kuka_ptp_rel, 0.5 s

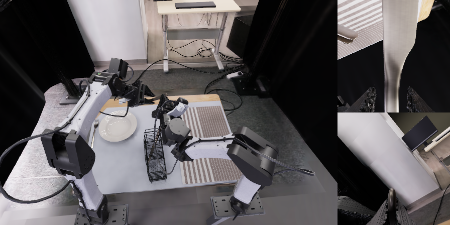R joints 53 98 50 66 47 29, 363 -1 316, 97 7 22, 20 -73 -66, 7. L joints -17 105 106 -59 41 -101, 389 49 281, 19 -74 -64, 90 -13 42, 32. Camera -125 11 815, 63 -4 -78, -8 -100 -1

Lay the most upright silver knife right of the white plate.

R: PTP_REL {A1 -0.10, A2 0.09, A3 0.02, A4 -0.08, A5 -0.07, A6 0.04}
R: GRIP(32.2)
L: PTP_REL {A1 0.03, A2 0.04, A3 0.24, A4 -0.17, A5 0.20, A6 0.45}
L: GRIP(0.0)
